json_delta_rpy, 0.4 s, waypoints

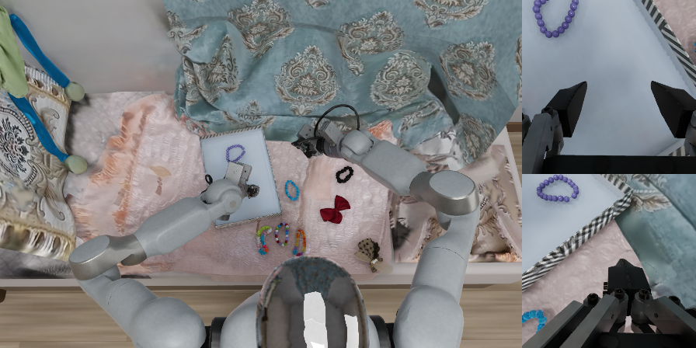R 660 -40 85, 39 59 -71, 83 -55 0, 0. L 515 118 81, 47 -17 -86, -32 -95 1, 65. Camera -25 53 1427, 39 1 -92, 0 -100 -1

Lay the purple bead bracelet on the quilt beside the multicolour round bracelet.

{"right": {"position": {"x": -0.3, "y": 2.2, "z": 1.0}, "rotation": {"roll": 0.1, "pitch": 0.0, "yaw": 0.1}}, "left": {"position": {"x": 113.3, "y": 44.1, "z": -4.9}, "rotation": {"roll": 0.9, "pitch": -0.4, "yaw": -9.9}, "grip": 0.85}}
